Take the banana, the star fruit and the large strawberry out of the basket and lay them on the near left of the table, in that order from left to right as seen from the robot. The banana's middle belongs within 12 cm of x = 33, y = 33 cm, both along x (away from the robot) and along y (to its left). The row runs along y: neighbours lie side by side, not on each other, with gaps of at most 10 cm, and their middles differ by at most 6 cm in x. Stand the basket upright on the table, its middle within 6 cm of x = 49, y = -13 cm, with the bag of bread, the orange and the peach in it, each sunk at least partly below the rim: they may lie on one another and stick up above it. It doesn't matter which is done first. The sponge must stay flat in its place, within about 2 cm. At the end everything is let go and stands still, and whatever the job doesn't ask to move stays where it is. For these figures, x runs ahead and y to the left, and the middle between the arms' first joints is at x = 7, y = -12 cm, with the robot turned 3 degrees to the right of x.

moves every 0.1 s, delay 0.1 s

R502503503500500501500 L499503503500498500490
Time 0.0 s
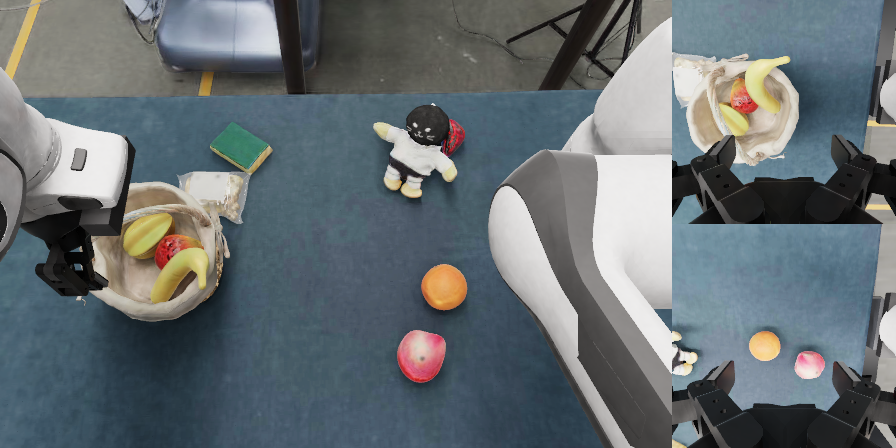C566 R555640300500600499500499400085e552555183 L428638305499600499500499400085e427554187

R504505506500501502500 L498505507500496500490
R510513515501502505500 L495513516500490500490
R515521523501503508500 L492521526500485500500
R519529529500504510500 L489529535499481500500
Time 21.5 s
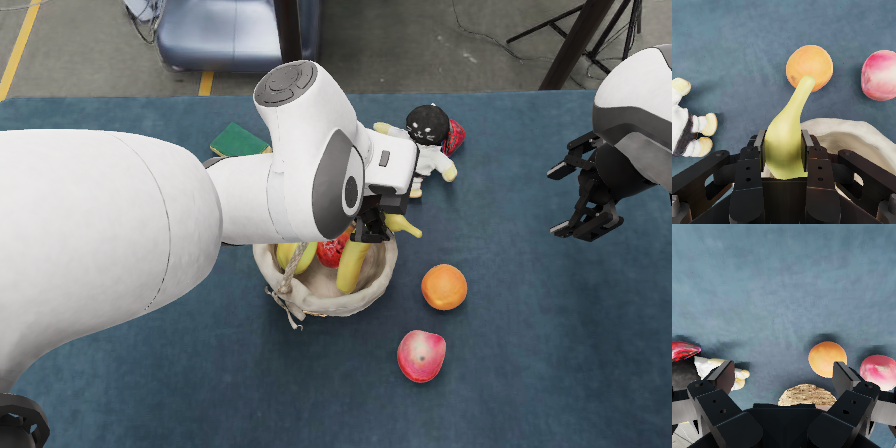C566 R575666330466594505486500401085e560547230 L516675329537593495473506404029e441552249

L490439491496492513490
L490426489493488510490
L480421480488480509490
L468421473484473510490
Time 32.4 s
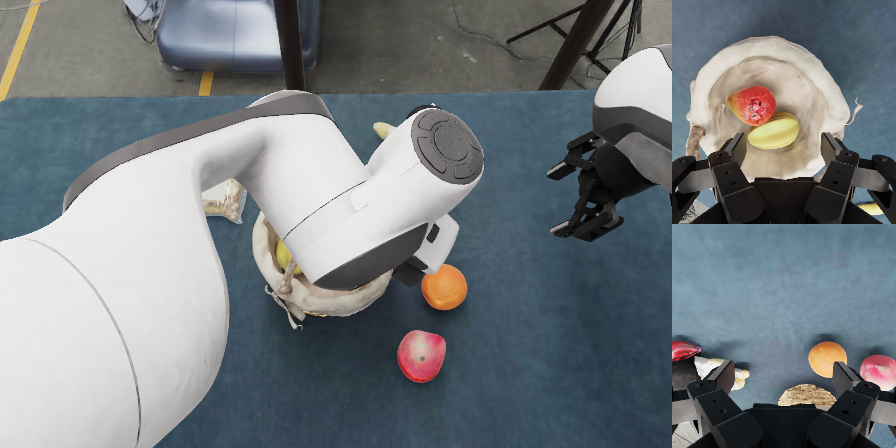C566 R575666330466594505486500401085e560547230 L497666315474596511450497413067e441548232

L500502500
hold
L500506501501500500500
L499510502502499501500
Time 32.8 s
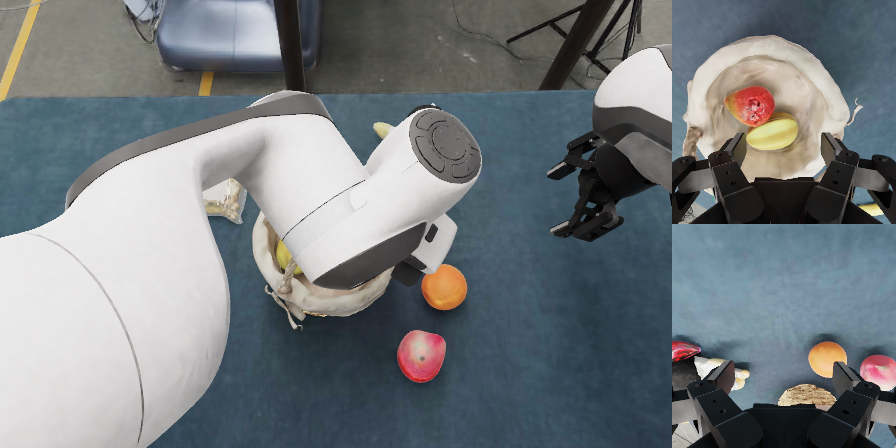C566 R575666330466594505486500401085e560547230 L496667315474596511450496413067e441548233

L497519503503498502489
L496526503504496503489
L496531503504494503483
L496534503504493502494
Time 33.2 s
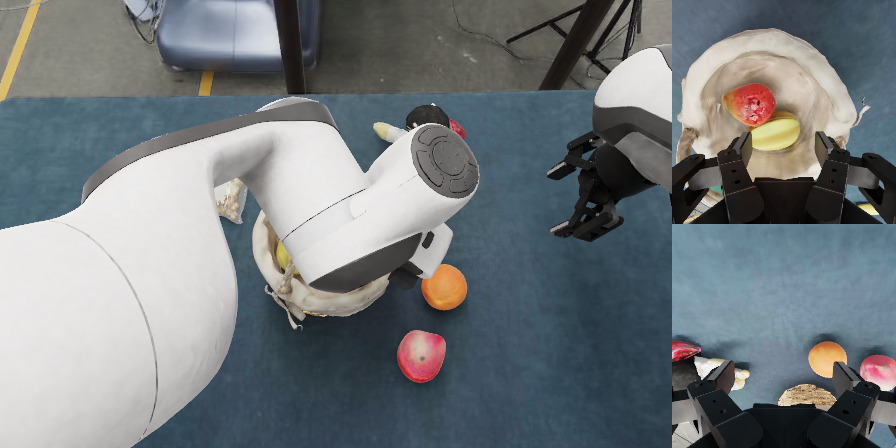C566 R575666330466594505486500401085e560547230 L495671316471595513451497413056e441548236

L496533504504492501489
L495532506505491500495
L493531507505488499490
L492530508506486499495
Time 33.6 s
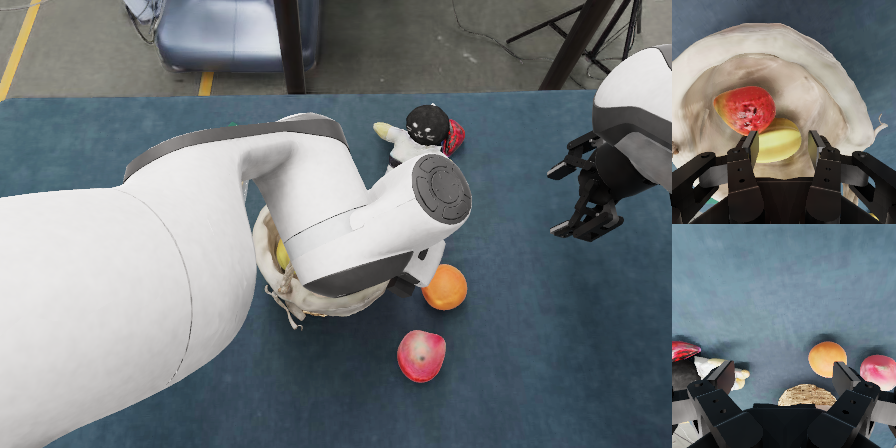C566 R575666330466594505486500401085e560547230 L494681317468594515457500410045e443550244

L491527508507482498495
L491524508508479497500
L494519508508477496500
L495514508509477496500
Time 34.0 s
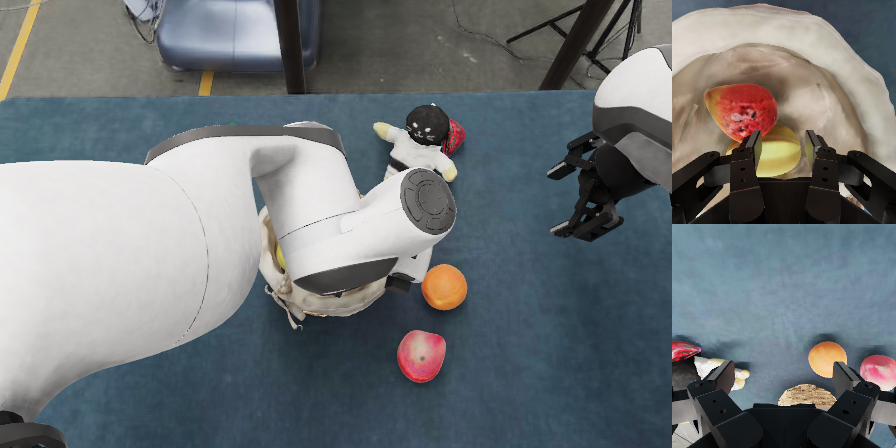C566 R575666330466594505486500401085e560547230 L491689318468593515473506404040e444553250

L497509508509477496504
L499506508510476496500
L501504508510476496511
L502504508510477496508
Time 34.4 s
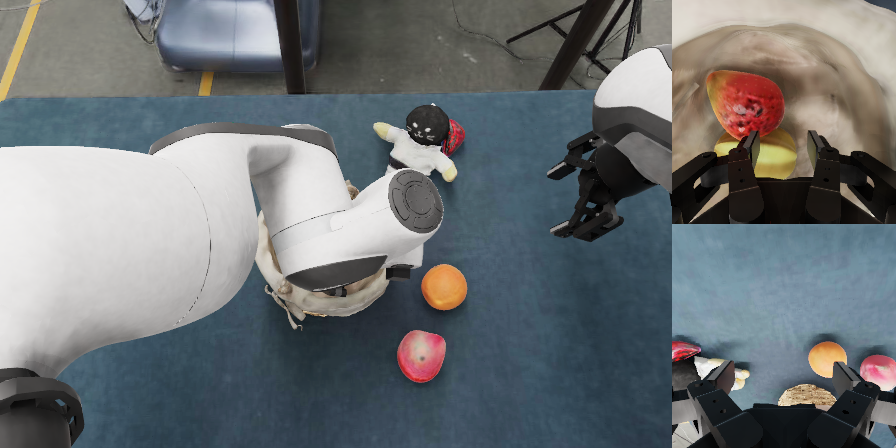C566 R575666330466594505486500401085e560547230 L489693320468594515496514401044e444554253

L504504509510477495511
L504505510510477495505
L506507513509477494518
L508509515509477494515
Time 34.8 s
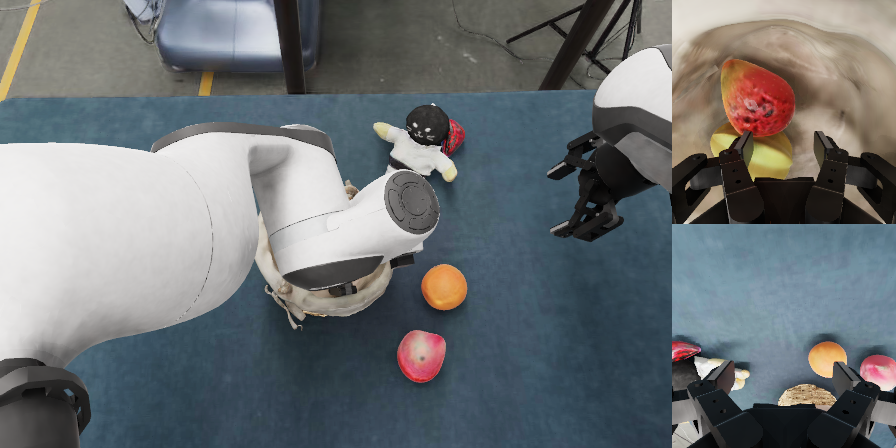C566 R575666330466594505486500401085e560547230 L490694321470594516520522405055e444555254

L510512517507481494523
L510514517505486495515
L509513515504491496508
L507511513503495497500
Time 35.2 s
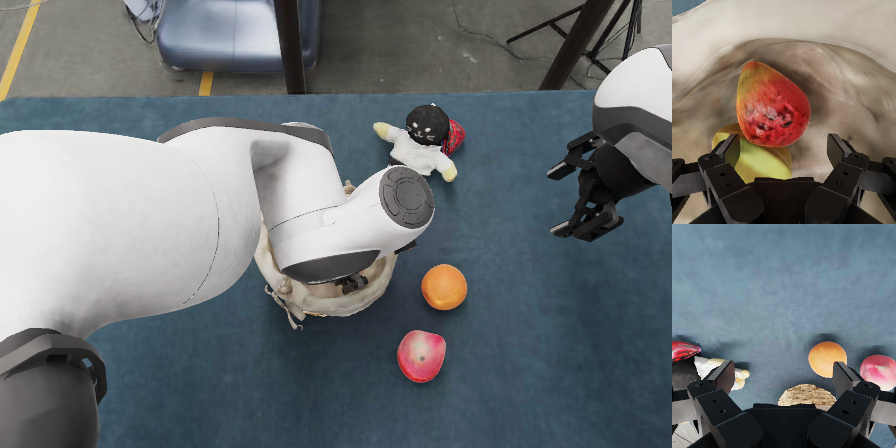C566 R575666330466594505486500401085e560547230 L491697324473595516537526411078e445556257

L506509511502497497500
L505508510502498498500
L504507508
L503509507501499499500
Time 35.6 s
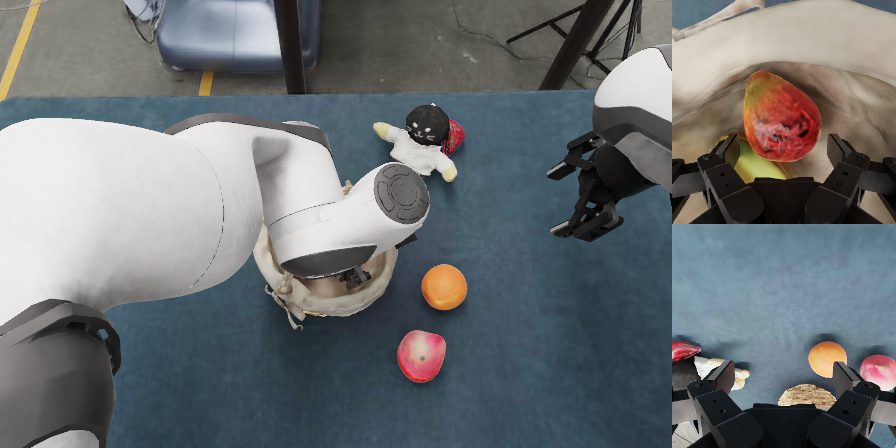C566 R575666330466594505486500401085e560547230 L493699326475595517539525412078e445558260

L502511506
L502511505501500499500
L501509504
L500508503
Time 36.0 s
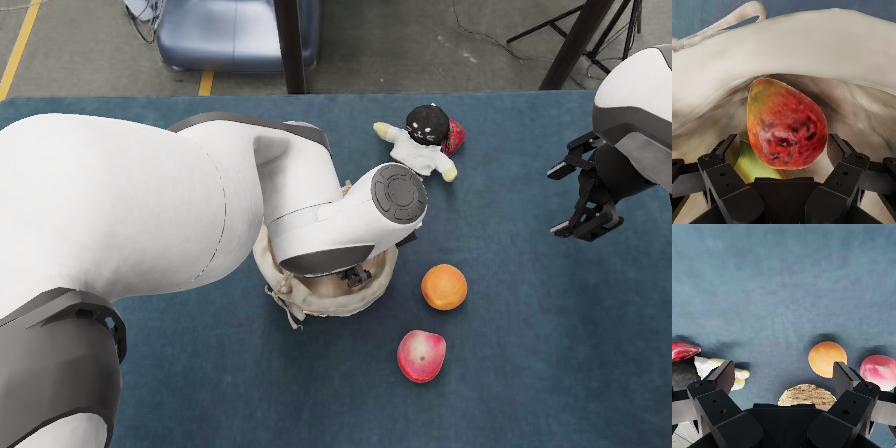C566 R575666330466594505486500401085e560547230 L493700327477596517539525411078e445558261

L499506502
L499506502
L499505502
L499503503
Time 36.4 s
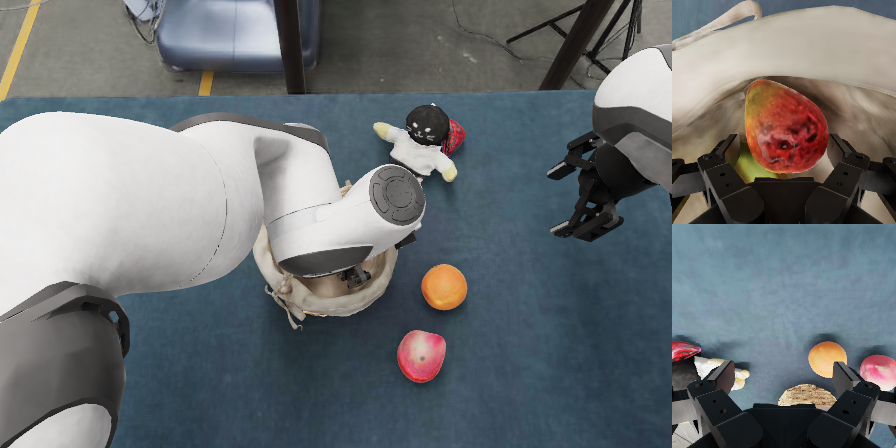C566 R575666330466594505486500401085e560547230 L493701327477596517538525411078e446559262

L499503503
L499503503
L499503503
L499502503
L499502503
L499502503
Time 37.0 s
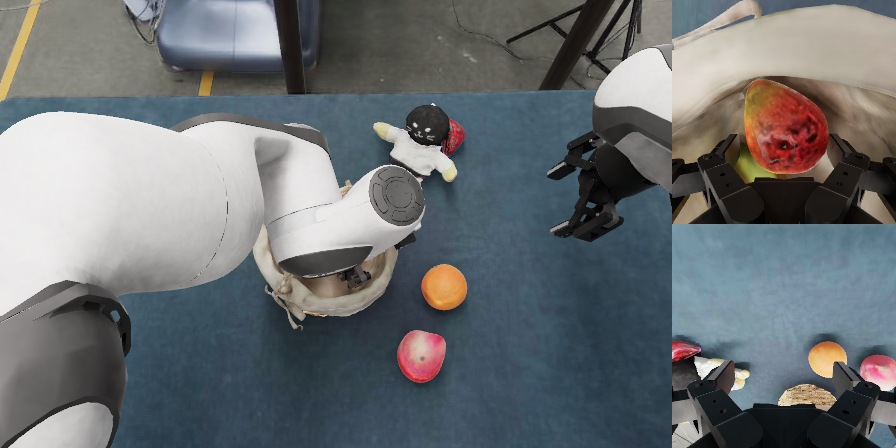C566 R575666330466594505486500401085e560547230 L493702327477596517539525411078e446559262

L499502503
L499502503
L499502503
L499502502
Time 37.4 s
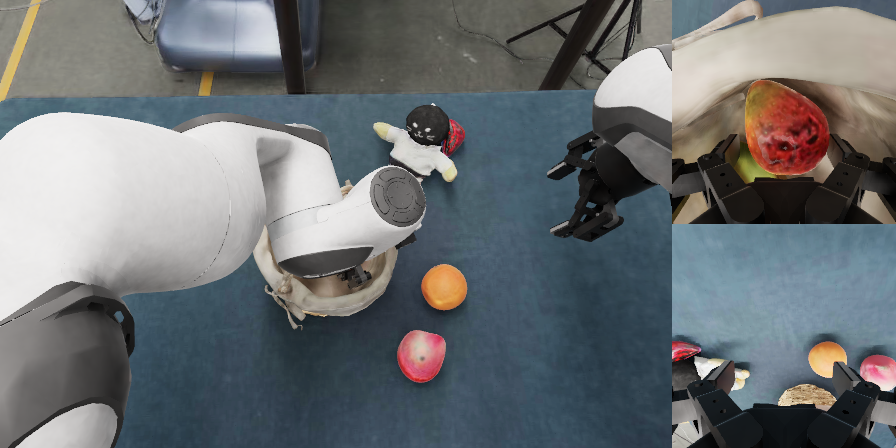C566 R575666330466594505486500401085e560547230 L493702327477596518539526412078e446559262

L499501502
hold
L499500501500499500460
L499500501500499500460
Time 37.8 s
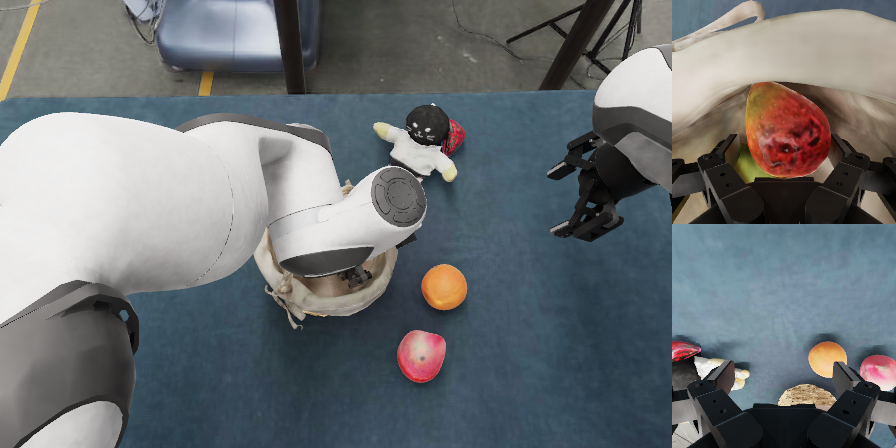C566 R575666330466594505486500401085e560547230 L493702328477596518540526412078e447559262

L499500501500500500460
L498501500499500500460
L498501500499500500460
L498501500499500500460
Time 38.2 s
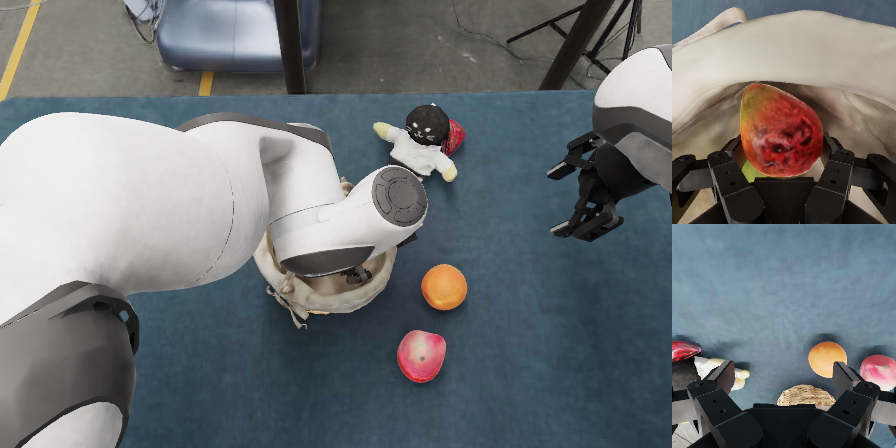C566 R575666330466594505486500401085e560547230 L494702328477596518540526412062e447559262

L498501500499500500460
L498501500
L498501500
L498501500
L498501500
L498501500
L498501500
L498501500
L498501500
L498501500
L498501500
L498501500
L498501500
L498501500
L498501500
L498501500
L498501500
L498501500
L498500499498503500490
L498499497497506501490
L498496495496513502490
L498494493494520503490
L499493491492524503490
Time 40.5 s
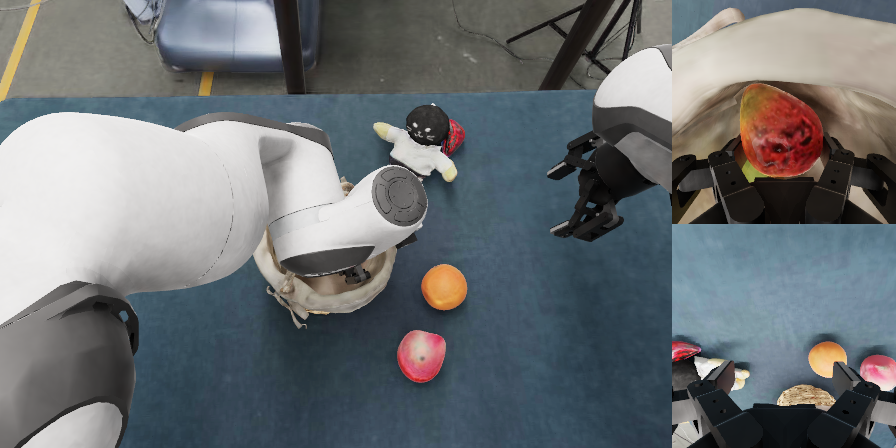C566 R575666330466594505486500401085e560547230 L494702328477596518535525410061e446559262

L500491488492526503490
L501490485492527503490
L502488483492527503490
L502486482492527503490
